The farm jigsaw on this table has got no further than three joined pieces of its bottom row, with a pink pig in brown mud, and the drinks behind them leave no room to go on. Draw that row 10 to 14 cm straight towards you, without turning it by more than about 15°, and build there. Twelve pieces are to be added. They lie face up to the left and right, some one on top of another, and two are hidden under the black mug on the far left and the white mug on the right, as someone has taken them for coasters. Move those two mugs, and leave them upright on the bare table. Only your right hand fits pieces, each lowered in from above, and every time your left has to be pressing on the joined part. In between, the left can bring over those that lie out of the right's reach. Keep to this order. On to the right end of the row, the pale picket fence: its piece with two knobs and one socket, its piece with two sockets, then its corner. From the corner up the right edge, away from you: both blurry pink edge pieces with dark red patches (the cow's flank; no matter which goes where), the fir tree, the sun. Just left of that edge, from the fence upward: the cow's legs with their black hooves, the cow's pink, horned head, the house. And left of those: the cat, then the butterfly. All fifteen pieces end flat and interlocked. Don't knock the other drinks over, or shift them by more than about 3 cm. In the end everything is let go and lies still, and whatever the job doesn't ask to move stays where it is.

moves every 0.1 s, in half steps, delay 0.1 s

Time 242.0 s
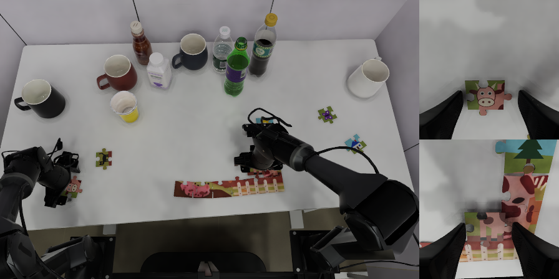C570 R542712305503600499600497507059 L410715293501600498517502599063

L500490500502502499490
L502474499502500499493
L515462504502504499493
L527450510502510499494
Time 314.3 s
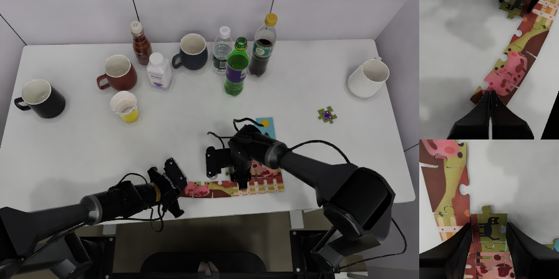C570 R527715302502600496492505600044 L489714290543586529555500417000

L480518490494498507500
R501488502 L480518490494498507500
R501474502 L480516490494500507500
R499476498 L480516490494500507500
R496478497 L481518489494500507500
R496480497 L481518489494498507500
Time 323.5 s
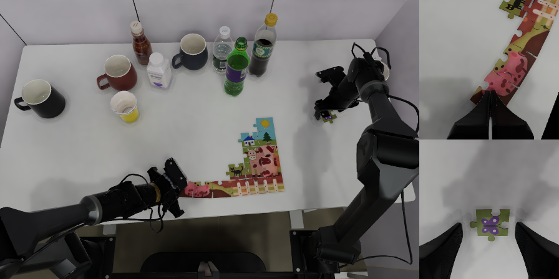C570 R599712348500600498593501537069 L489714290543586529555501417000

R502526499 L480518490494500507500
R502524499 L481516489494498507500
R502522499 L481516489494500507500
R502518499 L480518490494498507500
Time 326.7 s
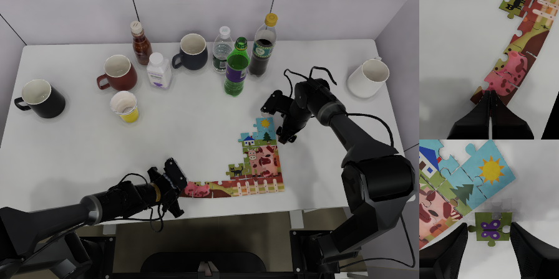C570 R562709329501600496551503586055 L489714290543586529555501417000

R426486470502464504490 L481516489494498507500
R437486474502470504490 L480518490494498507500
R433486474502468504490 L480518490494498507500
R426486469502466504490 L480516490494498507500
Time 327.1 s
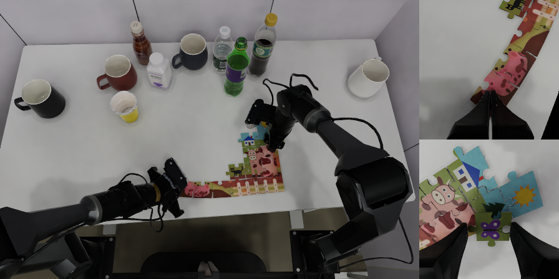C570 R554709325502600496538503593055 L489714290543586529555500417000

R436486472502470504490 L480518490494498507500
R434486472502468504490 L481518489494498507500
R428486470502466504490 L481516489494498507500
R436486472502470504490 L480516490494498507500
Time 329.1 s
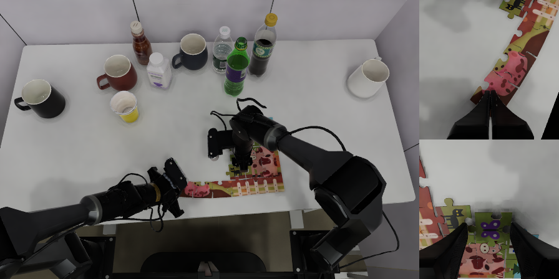C570 R529713314502600497495503600055 L489714290543586529555500417000

R491494495 L480516490494498507500
R491494495 L480518490494498507500
R494494496 L480518490494498507500
R496494500 L481518489494500507500
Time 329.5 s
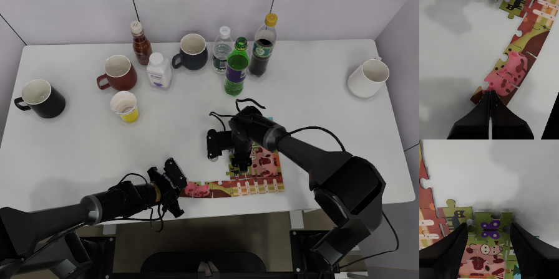C570 R528713314502600497493503600055 L489714290543586529556500417000

R496494502 L481516489494500507500
R497494504 L481516489494500507500
R498496501 L481518489494498507500
L480518490494498507500
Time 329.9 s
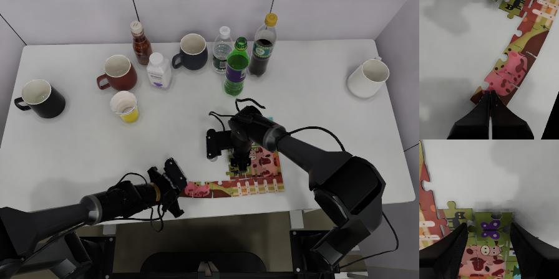C570 R527713314502600497493503600055 L489714290543586529555500417000

L480518490494498507500
L480518490494498507500
R501502497 L481516489494498507500
R500504496 L481516489494498507500
R500506496 L480518490494498507500
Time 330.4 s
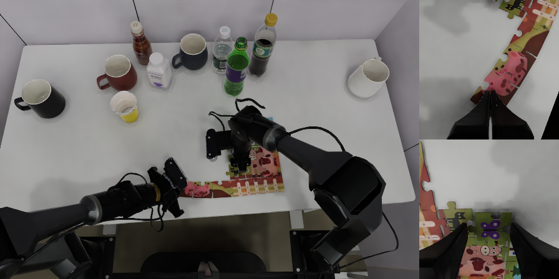C570 R527713314501600497493503600055 L489714290543586529555500417000

R500510496 L480518490494498507500
R501510497 L480516490494498507500
R503508496 L481516489495500509500
R501508497 L481518489495500509500
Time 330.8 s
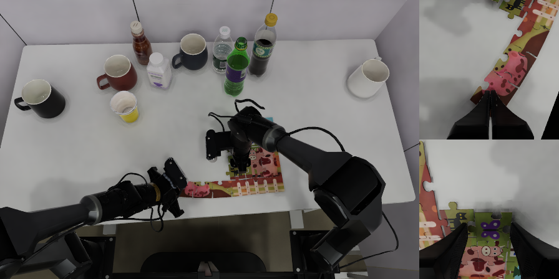C570 R527713313502600497493503600055 L489714290543586529555500417000

R501508497 L480518490494498507500
R501510497 L480516490494498507500
R503512496 L480518490494498507500
R502514499 L481518489494498507500
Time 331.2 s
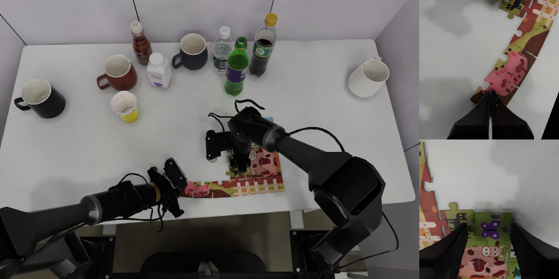C570 R527713313502600497493503600055 L489714290543586529555500417000

R502516499 L481516489494498507500
R502514499 L480518490494498507500
R502512499 L480518490494498507500
R503510496 L481518489494498507500
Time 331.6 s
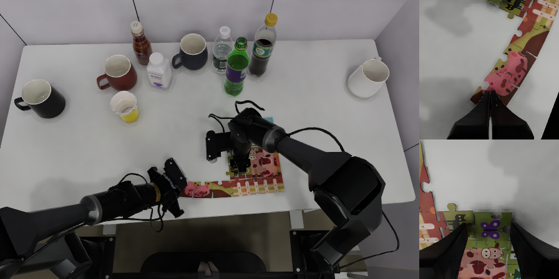C570 R527714313501600497493503600055 L489714290543586529555500417000

R503510496 L481516489494500507500
R504510498 L480518490494498507500
R502510499 L480518490494498507500
R502508499 L481516489494498507500
R502506499 L481518489494498507500
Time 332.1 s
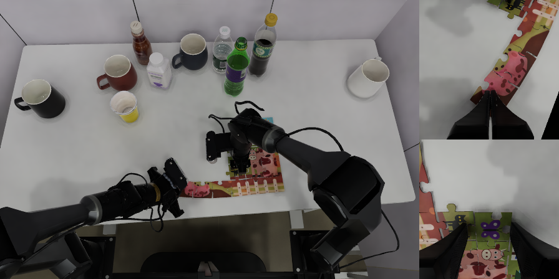C570 R527715313501600497493503600055 L489714290543586529555500417000

R502504499 L480518490494498507500
R502504499 L480518490494498507500
R502504499 L481516489494498507500
R502504499 L481518489494498507500
L480518490494498507500
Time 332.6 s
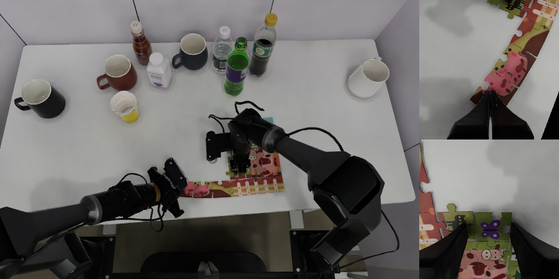C570 R527715313501600497493503600055 L489714290543586529555500417000

L480516490494498507500
L480518490494498507500
R500502500500500500514 L480518490494498507500
R500498500500500500508 L481516489494500507500
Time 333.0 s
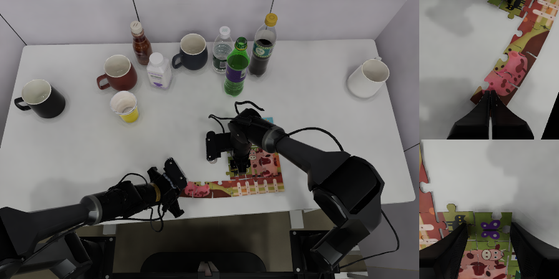C570 R527715313501600497493503600058 L489714290543586529555500417000

L481516489494500507500
R502500495 L481518489494498507500
R503500496 L481518489494498507500
R503500496 L480516490494498507500
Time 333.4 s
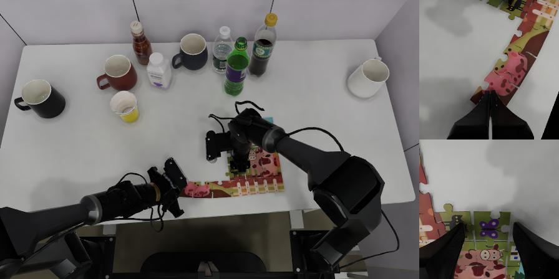C570 R527715314501600498493502600062 L489714290543586529555500417000

L480516490494498507500
L480518490495498509500
L481518489495498509500
L480518490494498507500
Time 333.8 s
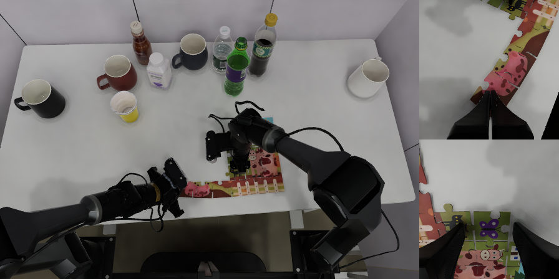C570 R527715314501600498493502600062 L489714290543586529556500417000

L480516490494498507500
L481516489494500507500
L481518489494498507500
L480518490494498507500
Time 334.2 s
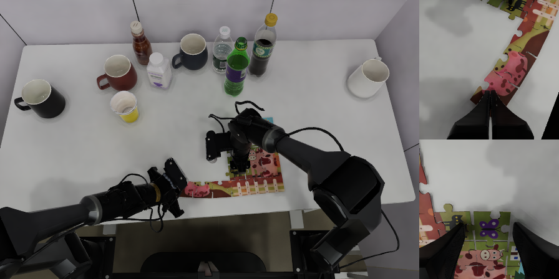C570 R527715314501600498493502600062 L489714290543586529555501417000

R501484497 L480518490494498507500
R501470497 L480518490494498507500
R510460489503510501500 L489502492494500507500
R520450482507520506500 L497486495494500507500
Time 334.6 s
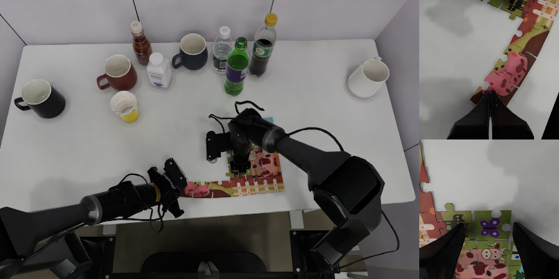C570 R528714312502600496494504600062 L489714290543586529555501417000

R527446477513532509500 L484472494489492510500
R531450472514536511500 L472460493488484508500
R534454473516540515500 L463448495487476506500
R533456476518540516500 L460438503489470501500
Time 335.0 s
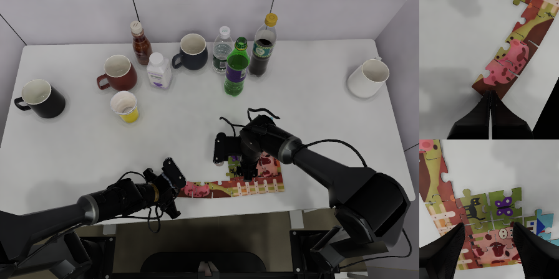C570 R533708306499600500511500599062 L484713288534591523558499419000

R532456478518540516500 L452440505488464503500
R533456480517540517500 L444442504488460503500
R534456482517538517500 L446446503489462505500
R529460486516534515500 L452448505491466504500
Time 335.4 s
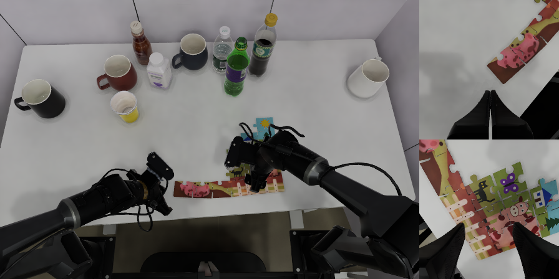C570 R539702299492599508535495594062 L474705286524595520574496433000

R524464491515528513500 L461454507495472503500
R515472499511518508500 L477464508499480498500
R512476503511514508500 L484468508501484497500
R511476504510512507500 L486468509501486497500
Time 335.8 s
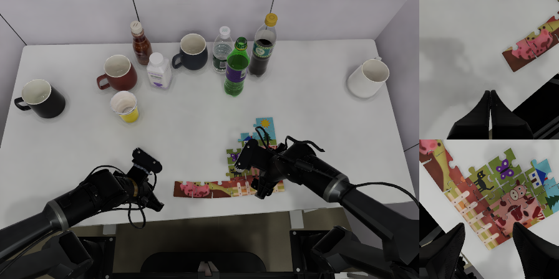C570 R542700297489599512546494588062 L469701286518597518581496442000

R512476503510512507500 L486466509501486497500
R511478504510512507500 L487468510501486497500
R510478502509510505500 L489470510503486496500
R510478502509510505500 L491470509503488496500
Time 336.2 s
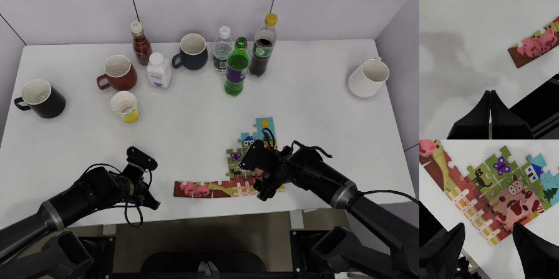C570 R544698295488598515553494585062 L465699286514598516585496447000

R510478502509510505500 L491470509503488496500
R510480502506508504500 L493472508505490496500
R508484503506504504500 L498476510505492496500
R504486505 L501480511506494495500
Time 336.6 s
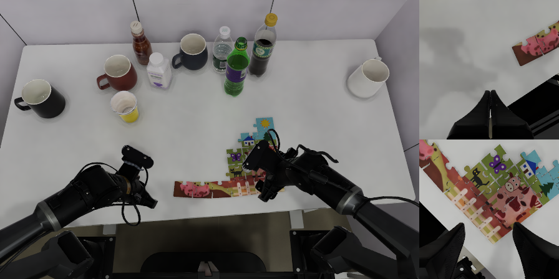C570 R545697295487598517556493582062 L464697285512598515587497451000

R504486505 L503482512506494495500
R503486507 L503482512506496495500
R503486507 L503482512506496495500
R501488506 L503486507505498496500
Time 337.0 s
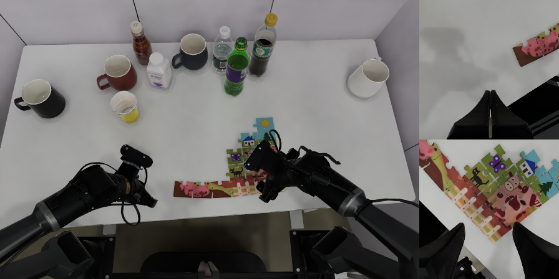C570 R545696295486597518557493582062 L464696286513598516587497452000

R501492506 L503490505
R500494504 L501496502
R500494504
R499496503
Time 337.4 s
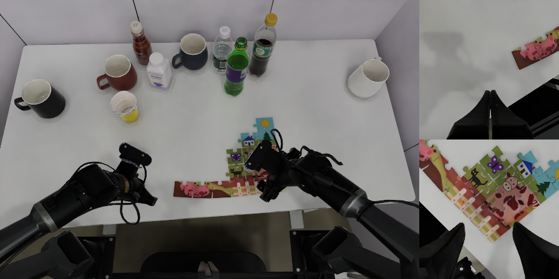C570 R545695295486597519557492582062 L464695287514597518588496452000

hold
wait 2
L500500500500500500540
L500500500500500500540
L500500500500500500540
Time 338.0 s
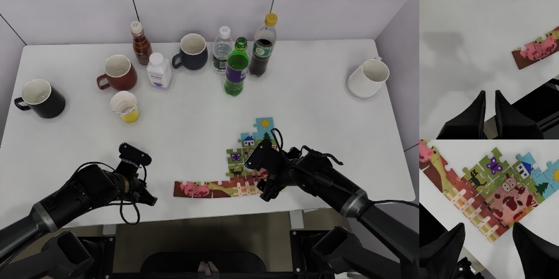C570 R545695295486597520557492582062 L464695287514597518588496452031

L500500500500500500528
L500500500500500500514
hold
hold
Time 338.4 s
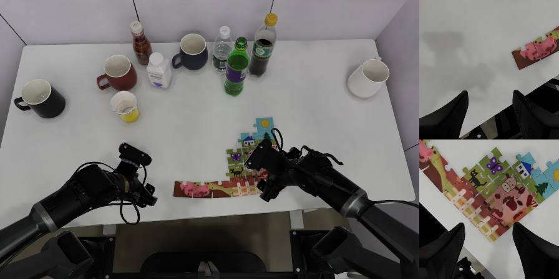C570 R545695295486597520557492582062 L464695287514597518588496452059

hold
hold
hold
hold
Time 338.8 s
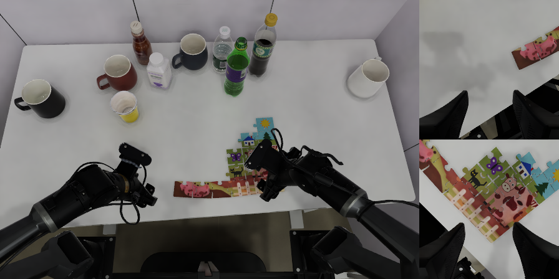C570 R545695295486597520557492582062 L464695287514597518588496452059

hold
hold
hold
hold
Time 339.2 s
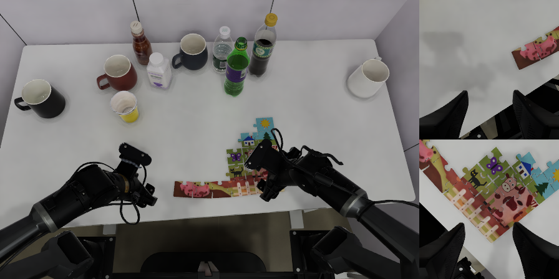C570 R545695295486597520557492582062 L464695287514597518588496452059

hold
hold
hold
hold
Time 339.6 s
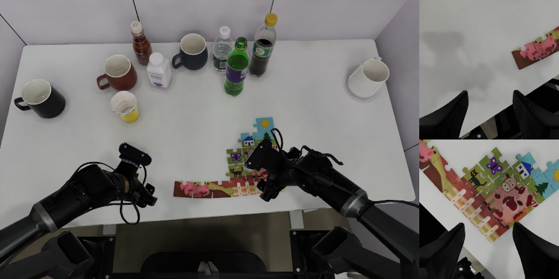C570 R545695295486597520557492582062 L464695287514597518588496452059

done
